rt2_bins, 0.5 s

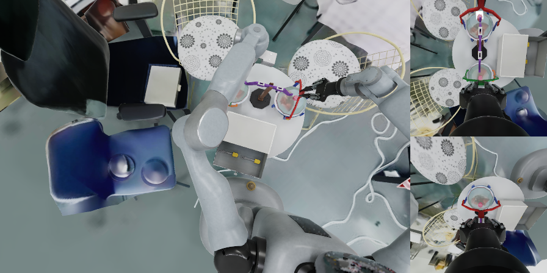R 600 -18 204, 5 48 -88, -100 8 -2, 21. L 612 259 197, -1 1 -100, -100 5 1, 22. Camera 221 327 1141, 12 2 -99, 20 -98 0

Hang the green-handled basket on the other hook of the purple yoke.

0 129 130 129 128 129 134 227 131 122 129 128 128 128 255
